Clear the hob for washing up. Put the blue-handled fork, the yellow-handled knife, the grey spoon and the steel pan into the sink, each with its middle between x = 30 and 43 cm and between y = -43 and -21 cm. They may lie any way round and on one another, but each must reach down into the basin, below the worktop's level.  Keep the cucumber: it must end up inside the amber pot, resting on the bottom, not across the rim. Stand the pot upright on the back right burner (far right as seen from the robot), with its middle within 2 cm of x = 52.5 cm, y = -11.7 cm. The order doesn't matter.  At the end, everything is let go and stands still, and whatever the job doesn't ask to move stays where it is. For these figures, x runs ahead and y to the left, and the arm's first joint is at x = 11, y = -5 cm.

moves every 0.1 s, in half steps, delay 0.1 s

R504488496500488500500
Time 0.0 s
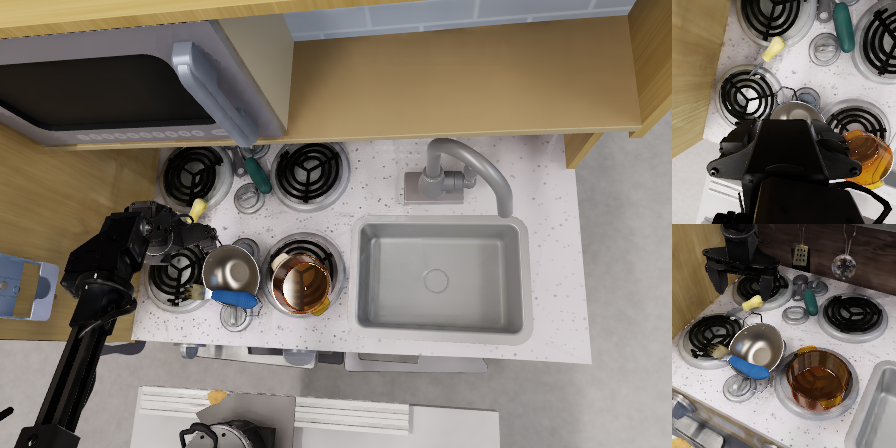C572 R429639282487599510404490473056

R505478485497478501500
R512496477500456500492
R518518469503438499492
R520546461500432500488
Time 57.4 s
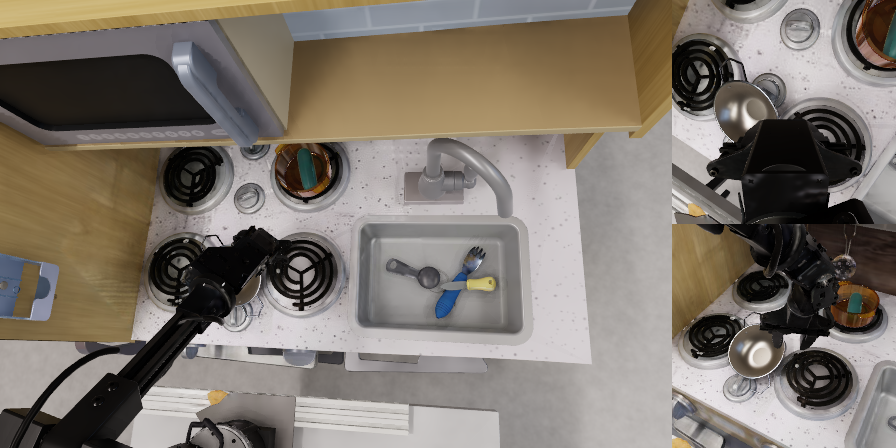C572 R447657281473595516412482456030

R488496501
R488494501502494501500
R488494501
R490496502
R494498499
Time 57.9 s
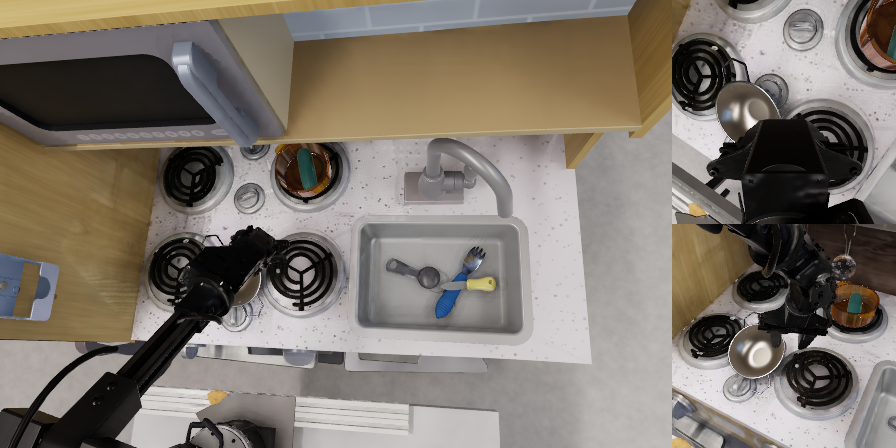C572 R446657281472595515413482455030

R497496501
hold
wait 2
R496510500
R494522499
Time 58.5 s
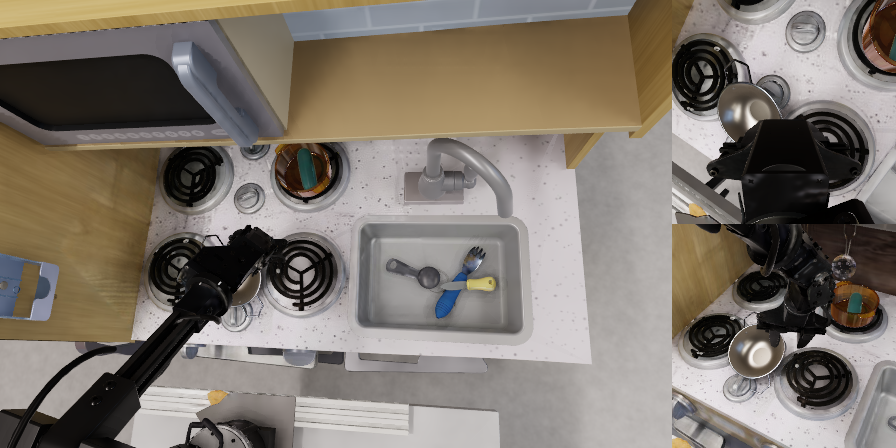C572 R445657281472595516413482454030

R494530499
R493534496
R494530495
R496526496
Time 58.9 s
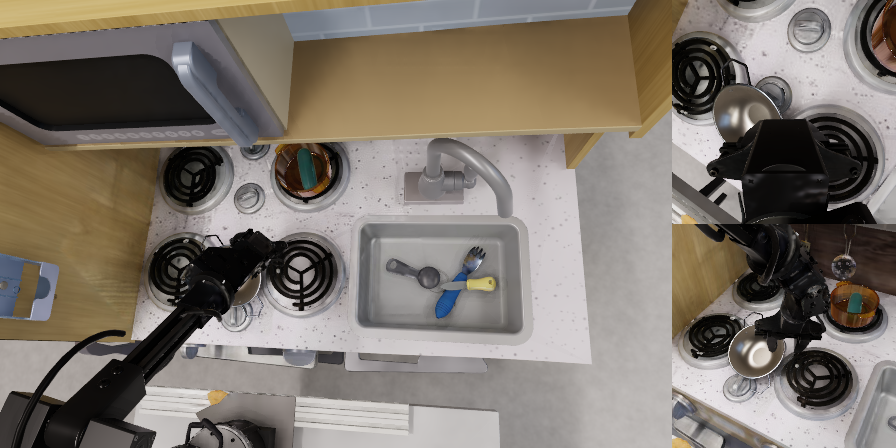C572 R444661281472594517413482454030

R499516497498502499470
R501508498498502499470
R501504498500500500485
hold
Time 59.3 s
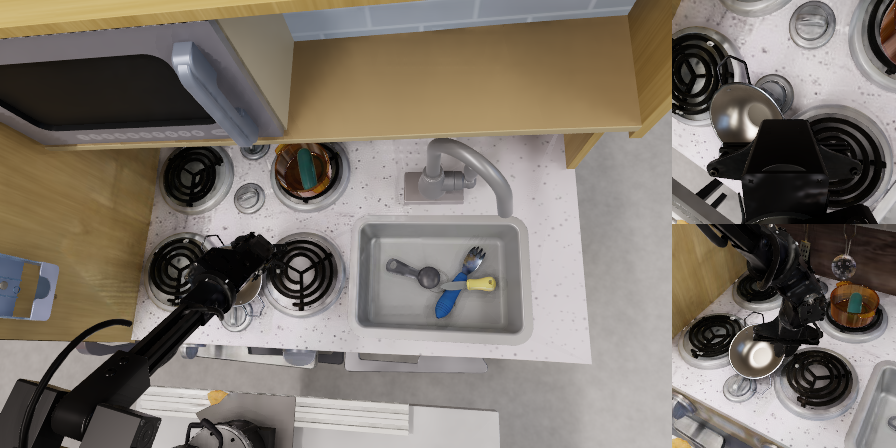C572 R443663281472594516413482453005

hold
R501504498
R508480502
R512456506500504500496
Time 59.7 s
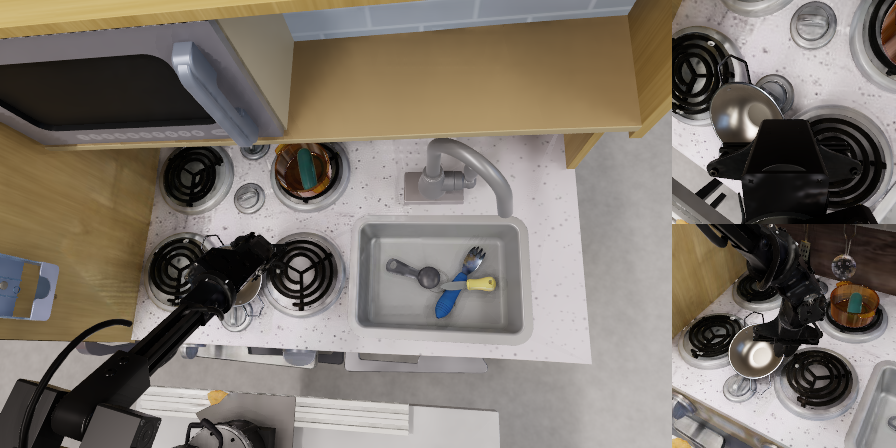C572 R443663280472594516413482453005

R513450509
R512452511
R511472505
R508486502
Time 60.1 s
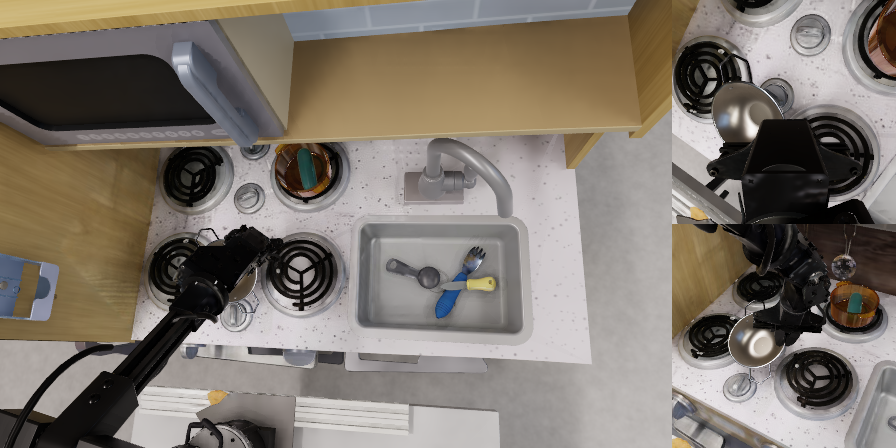C572 R444656281472594516413482453005

R506492501
R506494501
R504494500
R504494500
R504494502
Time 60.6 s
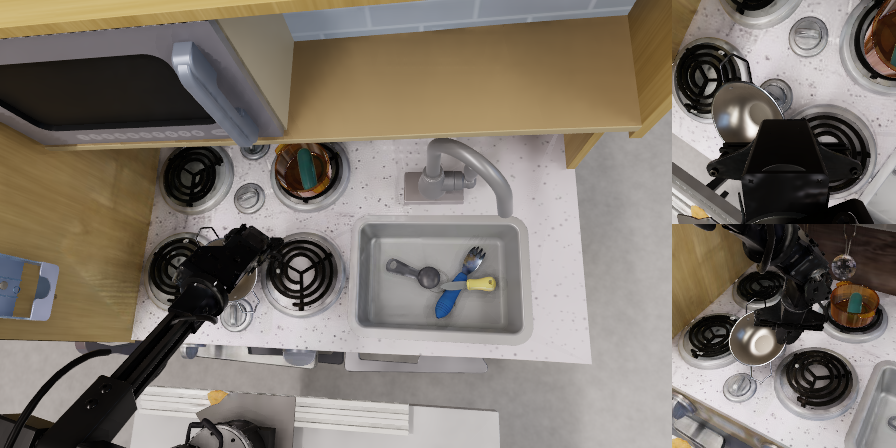C572 R445656281472594517413482454004

R502496501
hold
hold
hold
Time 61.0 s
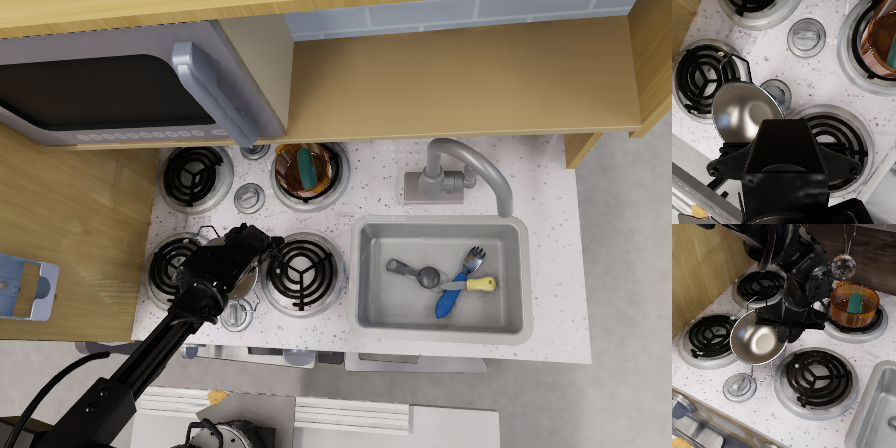C572 R445655281472594517413482454004

R516490499497502501497
R533480501497504501497
R567472500494512504497
R590470499488516505497
R615482498488520505497
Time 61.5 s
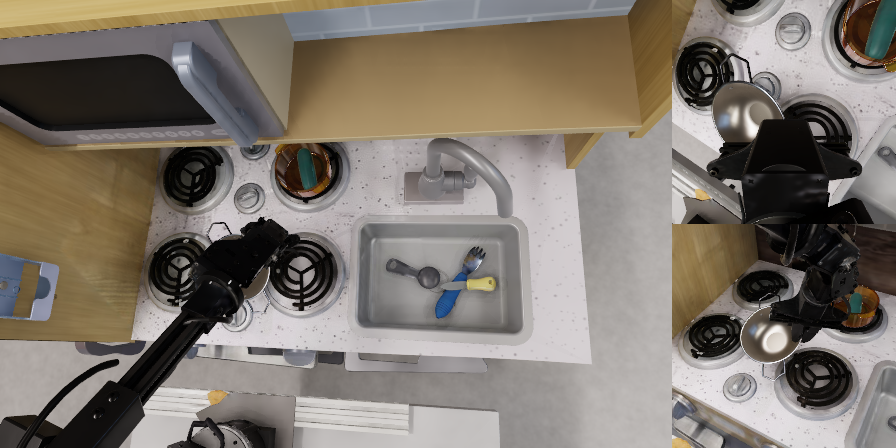C572 R453650281470595514412478459004

R623496495485520508497
R626514490482520509497
R624526489482520509497
R619540486482520509497
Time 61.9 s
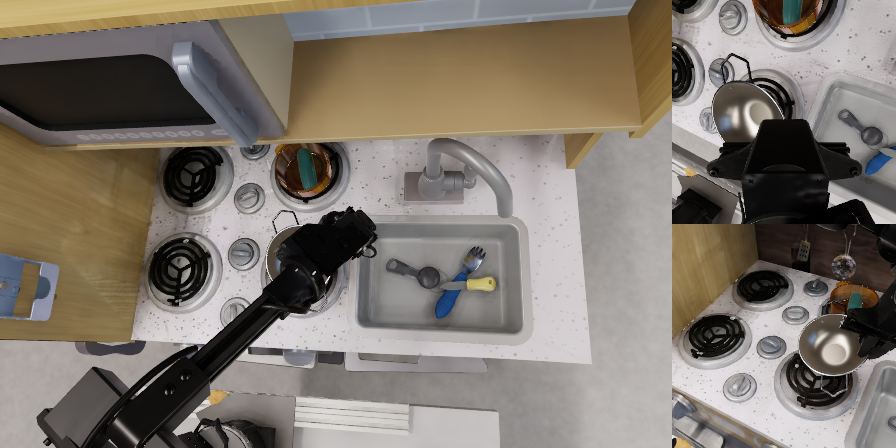C572 R475648280468594509408471473004

R618548488483518507497
R600568488483516507497
R584582489486514506497
R555594490487510507497
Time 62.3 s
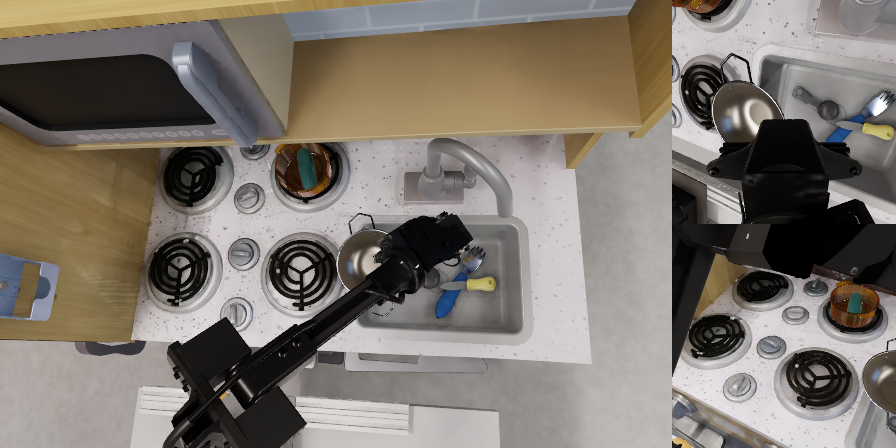C572 R500658278465594502407465489004

R533600492493508505497
R514590494496504504497
R505578498
R500556500
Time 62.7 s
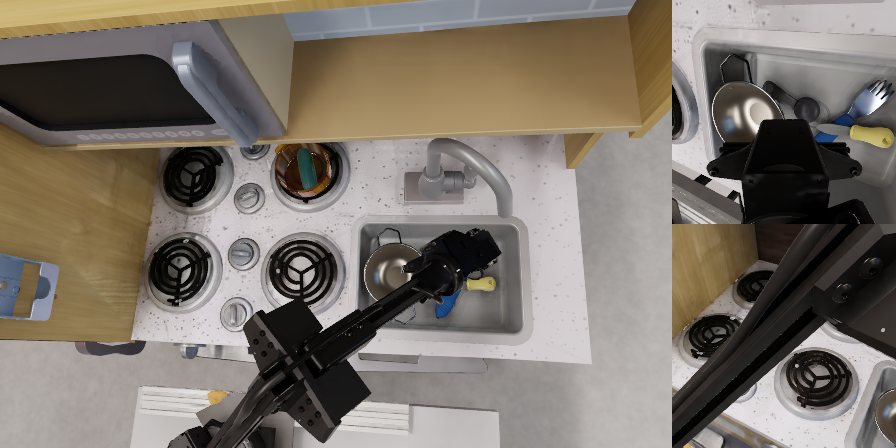C572 R506675276461592498408460496004

R498540499
R499522502503498499520
R501510503503498499520
R501506503501498498514
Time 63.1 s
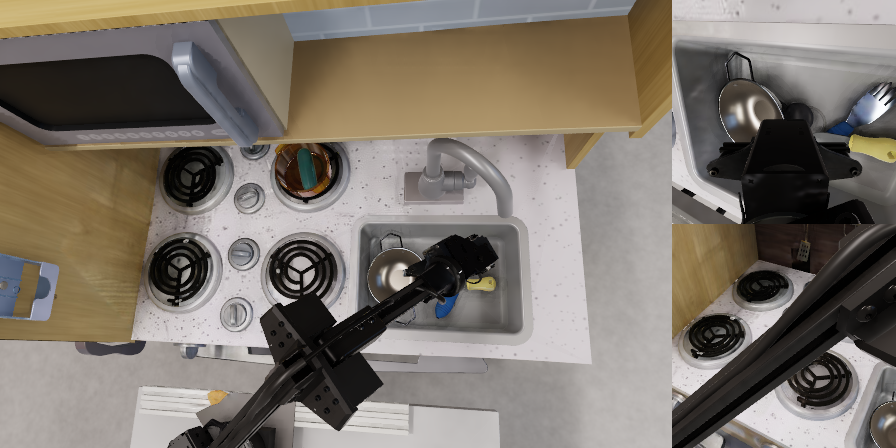C572 R506681276461592497408460496015

R499506502
R499508502
R499508502
R497506501
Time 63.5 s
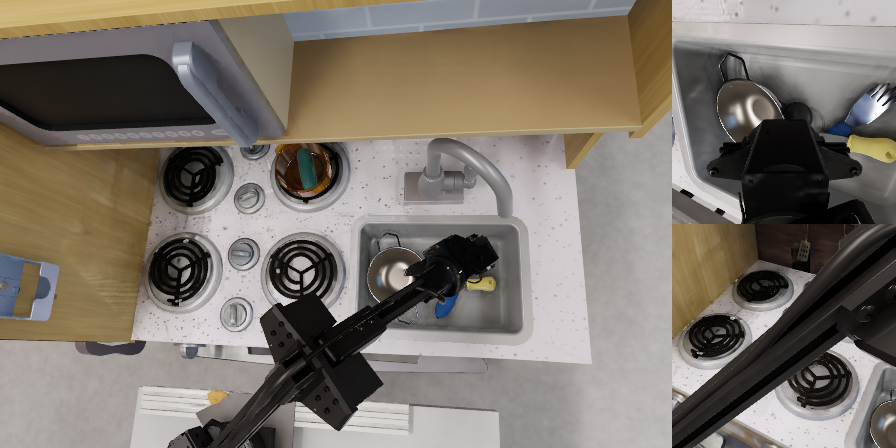C572 R506681276461592497408461496023

hold
hold
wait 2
R506482501
R513462500
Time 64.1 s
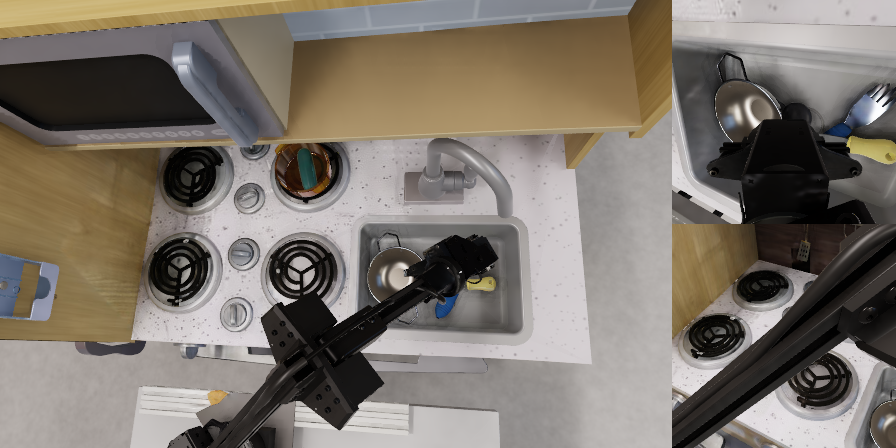C572 R507681277461592498408461496023

R501454494502504492500
R487450487501506485500
R465436476502514470500
R450426475505522455500
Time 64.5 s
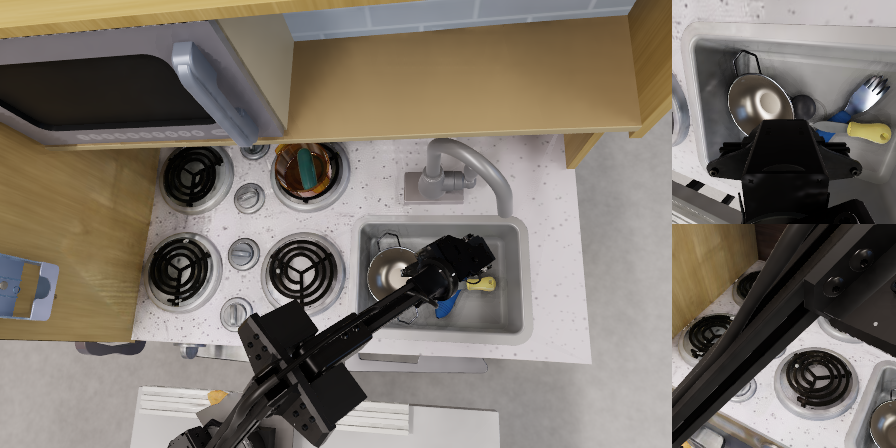C572 R506675276465594499406465496023

R425418484508520453500
R404422499510518454500
R402448502508510471500
R411468504507500486500
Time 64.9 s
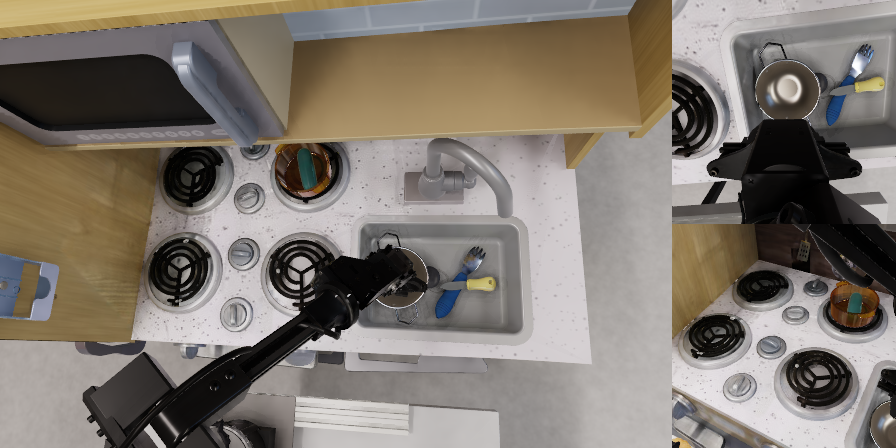C572 R492660271500600507401499515023

R438484502504498493500
R456492502
R479496503
R490498502
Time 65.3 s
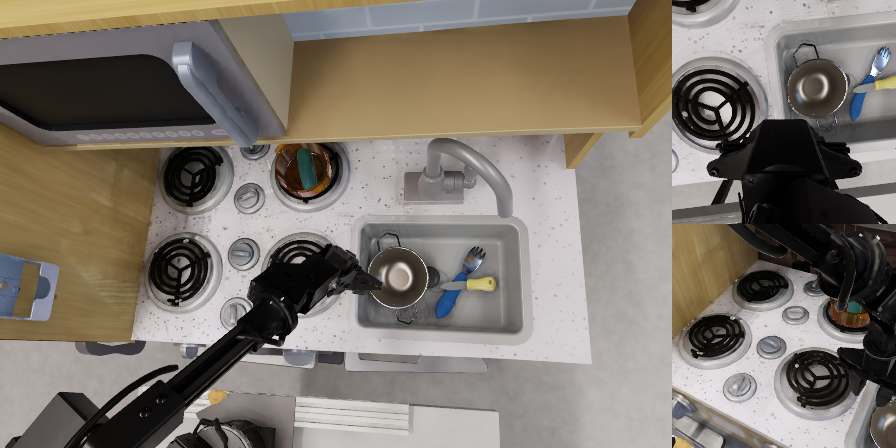C572 R481658272505600509401504515023

R497496501
hold
hold
hold
hold
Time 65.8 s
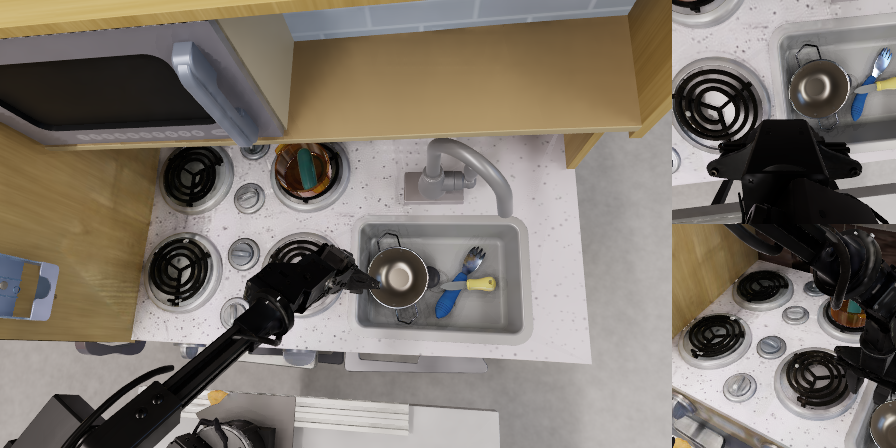C572 R480658272505599509401504514023

hold
hold
hold
hold
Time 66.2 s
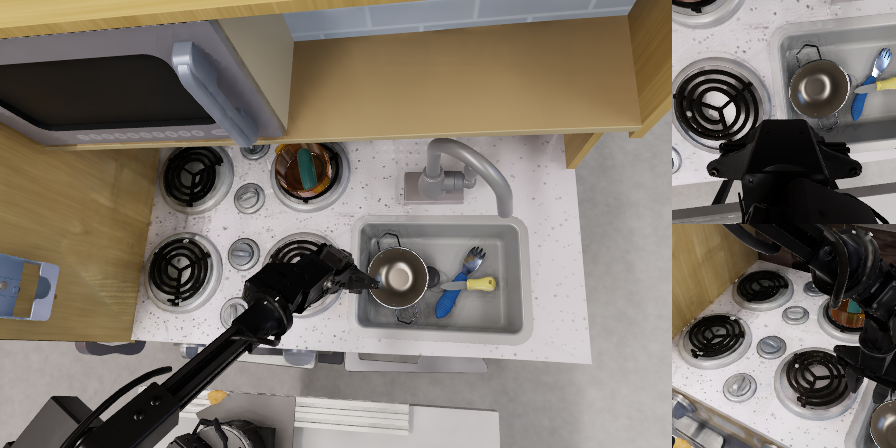C572 R480657272505599509401504515023

hold
hold
hold
hold
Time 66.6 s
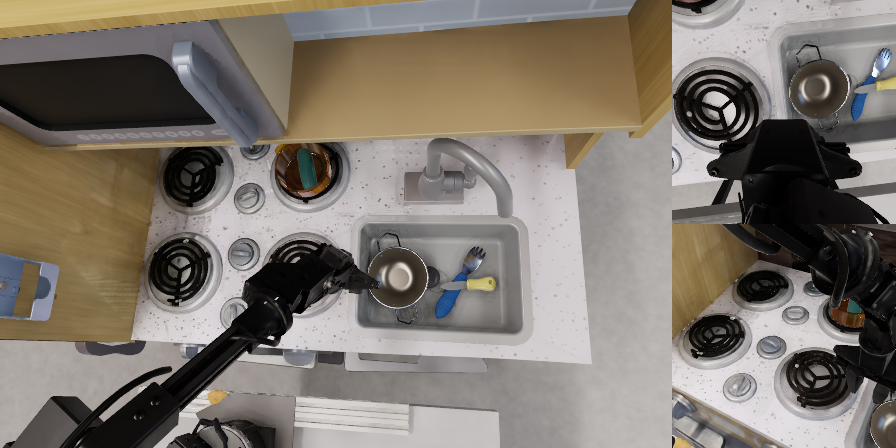C572 R480657272505599509401504515023

hold
hold
hold
hold
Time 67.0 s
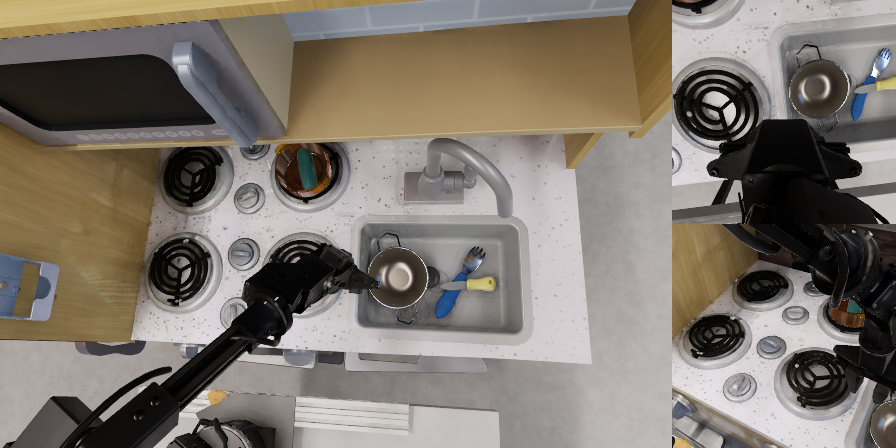C572 R480657272505599509401504515023

done
